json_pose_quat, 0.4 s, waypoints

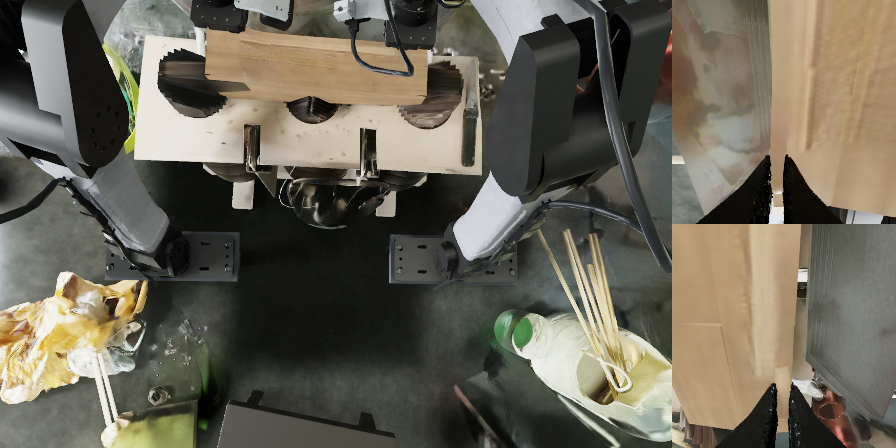R 326 -130 544, 0 -4 -100, 100 -7 0, 9. L 348 126 540, 1 0 -100, -100 8 -1, 9. Camera -9 -17 1144, 9 -3 -100, 1 -100 3
{"right": {"position": [0.326, -0.130, 0.544], "rotation": [0.015, 0.731, 0.682, -0.016], "gripper": 0.009}, "left": {"position": [0.348, 0.126, 0.540], "rotation": [0.003, -0.679, 0.734, -0.005], "gripper": 0.009}}

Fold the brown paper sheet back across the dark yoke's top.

{"right": {"position": [0.326, -0.129, 0.546], "rotation": [0.012, 0.731, 0.682, -0.020], "gripper": 0.022}, "left": {"position": [0.351, 0.126, 0.542], "gripper": 0.022}}
